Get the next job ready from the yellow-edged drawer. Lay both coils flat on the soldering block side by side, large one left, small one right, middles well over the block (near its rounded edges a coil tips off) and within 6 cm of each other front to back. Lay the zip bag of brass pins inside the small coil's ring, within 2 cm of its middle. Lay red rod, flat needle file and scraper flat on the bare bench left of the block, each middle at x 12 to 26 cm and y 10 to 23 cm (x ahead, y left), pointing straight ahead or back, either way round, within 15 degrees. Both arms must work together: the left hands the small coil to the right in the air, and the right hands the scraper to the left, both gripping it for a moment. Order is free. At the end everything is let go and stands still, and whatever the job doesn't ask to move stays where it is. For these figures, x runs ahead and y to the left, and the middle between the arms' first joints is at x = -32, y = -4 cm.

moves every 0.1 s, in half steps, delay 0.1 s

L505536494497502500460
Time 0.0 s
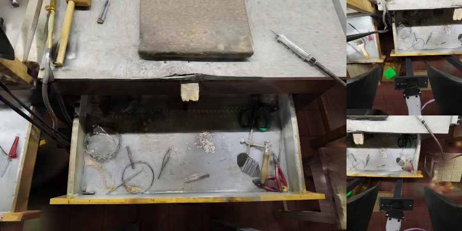C568 R580554300496588548600501506087 L446555295501588547600499499087

L512572489493506502460
L518616478489510504460
L523636472489512507472
L525650466488514508480
L522652467487514510494
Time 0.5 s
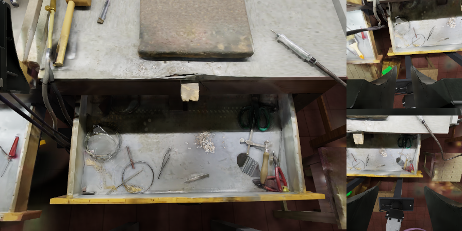C568 R580554300496588548600501506087 L449576293504591541600498495024

L522654467487514510500
L521654468487514510500
L520654467487514510500
L520654467485514509500
L520656467484514510500
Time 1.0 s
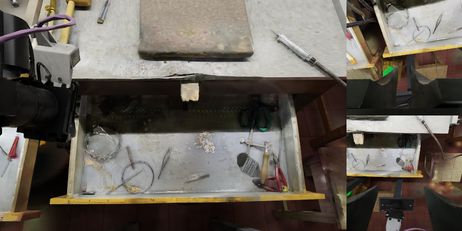C568 R580554300496588548600501506087 L455610287504595532599501485021

L519662464481516510500
L519662461480514509500
L519662458480514509500
L519662458480514509500
L518660456478514511500
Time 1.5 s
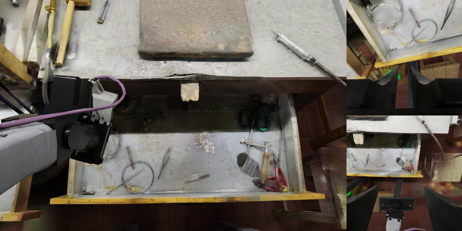C568 R580554300496588548600501506087 L460645283503597523597503475021

L516660459478512511500
L513658462481512510500
L506642474485506509500
L505624497495502506500
L502590517
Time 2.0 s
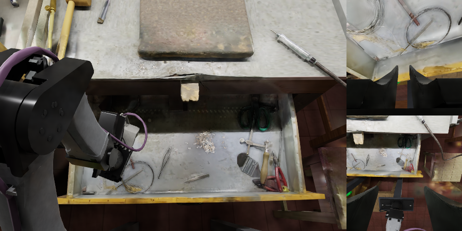C568 R580554300496588548600501506087 L463679276501600509594503465021

L500568516
L500536510
L499516507
L499504507
L499502507
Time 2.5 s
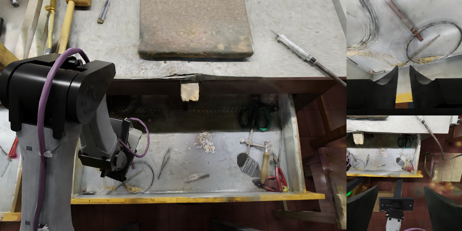C568 R580554300496588548600501506087 L464690277500600509594503465021

L499502507
L499502507
L499502504
hold
hold
hold
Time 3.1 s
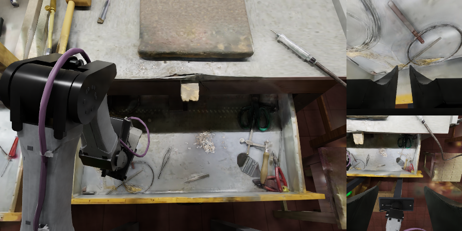C568 R580554300496588548600501506087 L464690278499599511594504466021

hold
L510510503500504500500
L521518507499508502500
L518526507499508502500
L511528506
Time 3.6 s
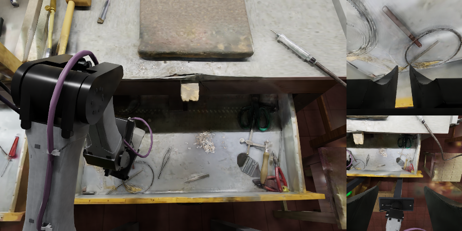C568 R580554300496588548600501506087 L466692279499599511593505463021

L500528503
L497528503
L499518502
L499508502
hold
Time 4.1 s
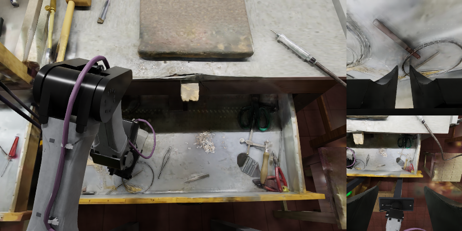C568 R580554300496588548600501506087 L466698280499599510592505462021

hold
hold
L498500499500498500479
L498500499500498500479
L498500499500500500492
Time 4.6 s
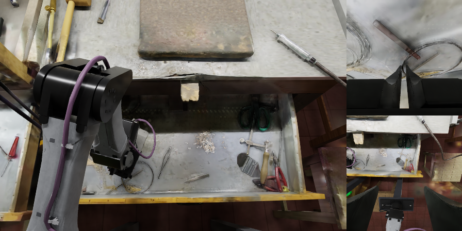C568 R580554300496588548600501506087 L466698280499599511592505462006

hold
hold
hold
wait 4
R475526492500500503460 L500474500
R451554483502498507460 L502448501498498499496
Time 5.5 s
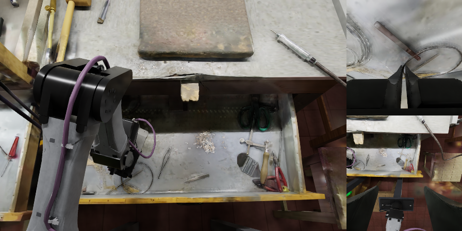C568 R580555300496588548600501506079 L466698280499599511592506462005

R425576472503498513466 L505406509498492496496
R412578462506500515488 L511376522501488493496
R407580459506502515494 L525358536503482490496
R408586461504506517500 L537354543505478488496
R410590462503508515500 L556356549506474487496
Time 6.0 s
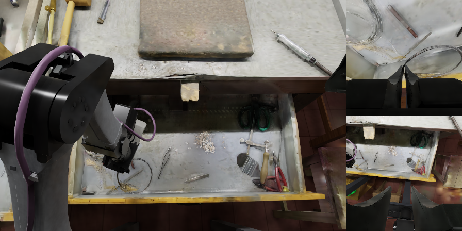C568 R564574295486586548599509512037 L467678281497600505594504466005

R412592462502510517500 L573360550504474485496
R414590463502510517500 L589362558506474484496
R417588465502510517500 L597362562508474484496
R416590467503510515500 L595364558510472482496
R416590470503510515500 L593366551507472482496
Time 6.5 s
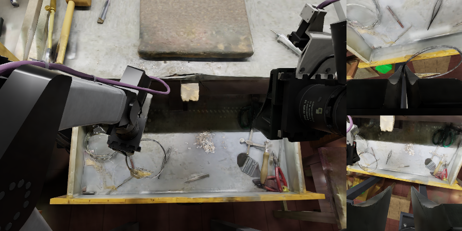C568 R543595288476584549597519515037 L478651288500600502598501479005

R426586480501512514500 L581382543506474484496
R435580494501512511500 L573396540506478484496
R446576510499512507500 L555420527506482487496
R453572516499510502500 L546436520506486487496
R465558520498510499500 L532454511506492489496
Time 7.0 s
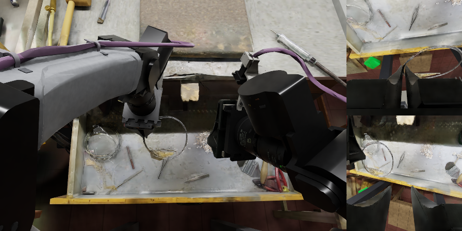C568 R527613286469580551595528515037 L489633295503600502600497491005

R473544520500508497500 L525464508505494491496
R487524515501506498500 L519470505505496491496
R495510509 L516470506505498491496
R499500504 L516472506505498491496
L516472506506500492496
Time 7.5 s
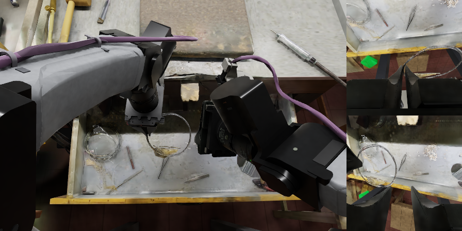C568 R523620289470581550595527512037 L491631295504600502600496494004

L515476507505500494496
L510484503
L506494499
hold
hold
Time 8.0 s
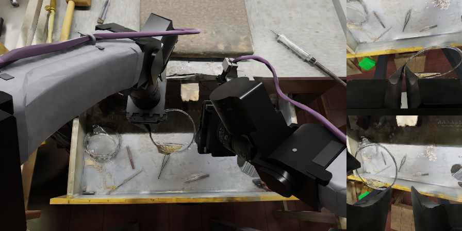C568 R523620289471581551596527511037 L493628296507600504600493494004

hold
hold
hold
R486512507504500501500
R473526514509500505500
R477538515
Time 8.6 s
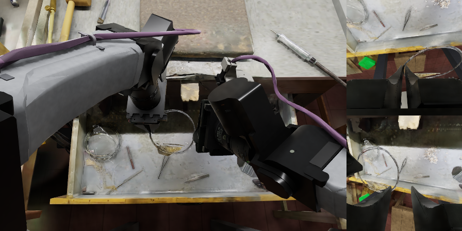C568 R521621291470579554595528512037 L493628295507600503600493494004

R488542511
R493534515
R492528516
R495518512
R498506509
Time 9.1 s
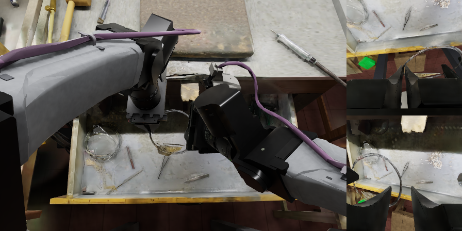C568 R518628293470578554595528512037 L493628295507600503600493494004

R499498507
R499496507
R499496507
R499496507
R499496507
R498496506
R498496506
R496496505
R496494505
R496494505
R496494505
R496494505
R497496503
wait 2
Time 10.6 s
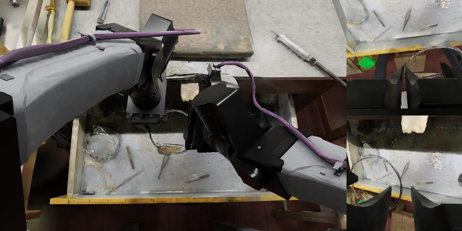C568 R517629294470578554595528512037 L493628295507600503600493494004

R500500500500498500463
R500500500500498500463
R500500500500498500484
R501502498501498498494
R501502498501498498494
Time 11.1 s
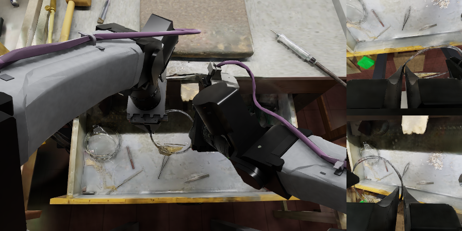C568 R517628294469578555595529512007 L493628295508600503600492495005

R501502498501498498494
hold
hold
hold
hold
hold
hold
R503502497
R504502498
R504502498
R504502498
R503502497
R503502497
R503502497
R504502498
R504502498
R501502498
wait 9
L498500499500500500526
L498500499500500500526
L500500503500498500519
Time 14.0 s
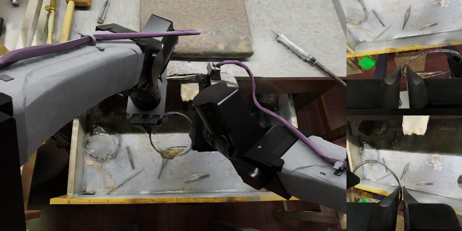C568 R517629294469578555595527514006 L493628295508600503599492492019

R497498500497504503495 L502498504501492498500
R497498500497506503495 L503498505501492498500
R496498502499506504495 L502498504501492498500
R495496503499504504495 L499472504506488499500
R497496503 L495446503510486500500
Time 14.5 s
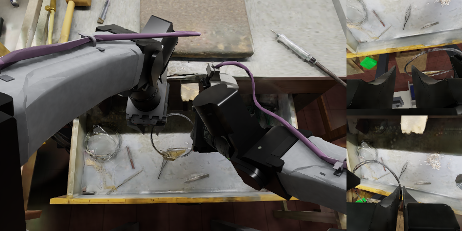C568 R518629294470578555595526514006 L493628295508600503599492492029

R496496502 L452452499517482501500
R496498502 L413472501524478502500
R524488512 L387536490528472507500
R553480520497500500495 L383588482527470512500
R569450552496498499495 L416632470521474512500
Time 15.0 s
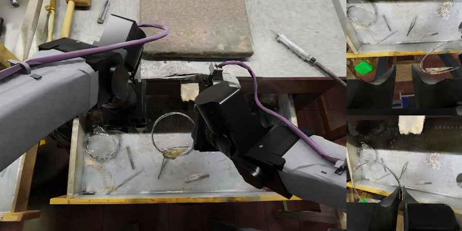C568 R520629295472579554596527511006 L481626294508598519599491505029

R563422575497492500495 L446652468518476512500
R545402615502486504495 L469660469515474513500
R535394640506482505495 L472672459510470513500
R535424650502480504496 L474676456508468512500
R536452649497480500496 L475674458508468512500
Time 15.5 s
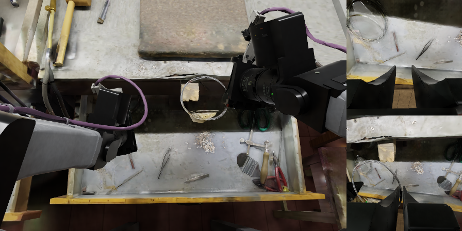C568 R536615315477582551597525503005 L474657292501591541598490519029

R535474653497480500496 L475658464501476511500
R533484659499480502496 L476640473494484511500
R533492662499482502496 L484602494496490507500
R534496663499484502496 L493574515502494504500
R527506647502486501496 L494540511502496504500
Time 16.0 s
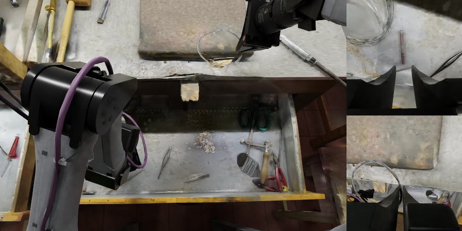C568 R546613347476586544597524504005 L471686288494591542596494528029

R521514631504486501496 L492522504
R509530593503488503496 L492510504
R503542569505488504496 L492510501
R498542537502490504496 L491510498
R496538520502490504496 L491510498
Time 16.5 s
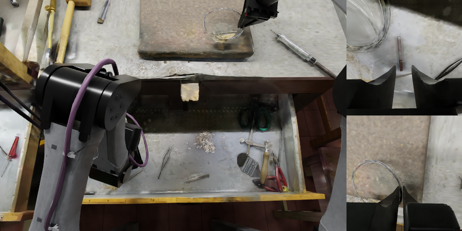C568 R550619368476587543597523507005 L472689290493590543596493529029

R497520513505492504496 L491506498
R497506510505492504496 L496504502
R499506502500494503516
R498504499500494503516
R498504499500494503512
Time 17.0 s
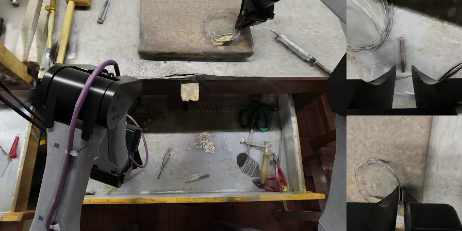C568 R550622370475586544597524508014 L471690290491590543595495530029

R498506499500494503500
R498506499500494503500
R498506499500494503500
R501506498499494502500
R501506498
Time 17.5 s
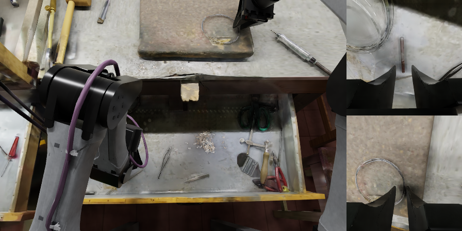C568 R550622371474586544597524510020 L471690290491590543595495530029

R501506498
R498506499
R498506499
R498506499
hold
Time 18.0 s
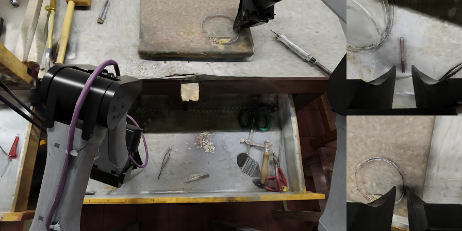C568 R550622370473586544596525511020 L471690290491590543595495530029

hold
L500506497
L499514494500498500500
L501518493
L499518494
L500508500
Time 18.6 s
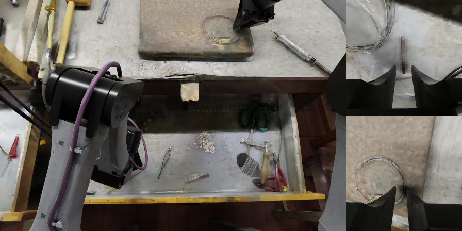C568 R550622370473586543596525511020 L471692289491590543595495531029

hold
hold
hold
L500504503
L500506503
L500510500
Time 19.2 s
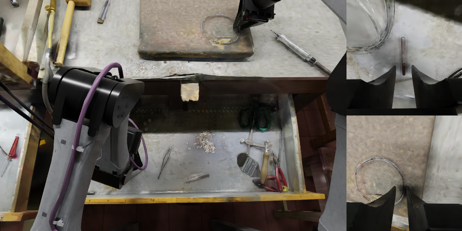C568 R550622370473586543596525511020 L471693289491590543595495531029

L498510499
L500510500
L500510500
L499510502
L500512500
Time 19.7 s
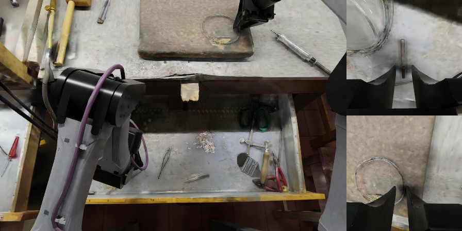C568 R550622370473586543596525511020 L471695290491590543595495531029

L500500500
L500500500500500500500
L500498500
L500496503
L500494503
L500492503
L500492503
L500492503
L500492503500500500470
L500492503500500500470
L500492503501500498487
